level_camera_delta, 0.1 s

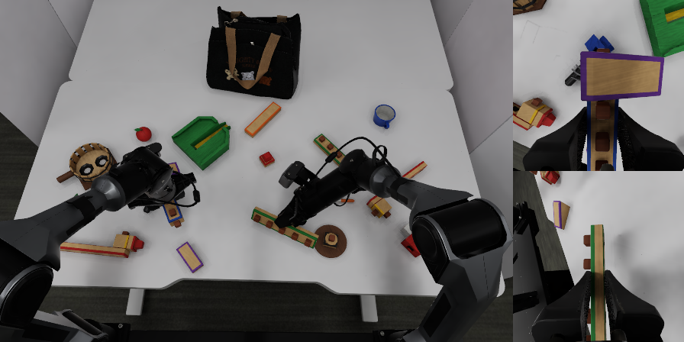R 61 770 260, -65 72 -22, 40 58 71, 16. L -201 745 304, -8 98 17, 91 1 42, 31. Camera 848, 0 90 45, 100 0 0

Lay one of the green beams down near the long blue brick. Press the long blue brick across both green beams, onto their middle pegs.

R457497477496483508484 L500500500500500500469
